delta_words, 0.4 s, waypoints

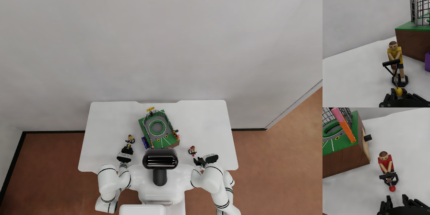R 231 1394 322, -39 75 53, 92 25 31, 29. L -288 1421 430, 1 48 88, 95 27 -15, 17. Camera 1441, -2 88 48, 100 2 0

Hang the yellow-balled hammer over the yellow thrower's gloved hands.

R right 0 tipaway 0 open 1 L right 2 up 1 away 4 tipaway 2 open 12
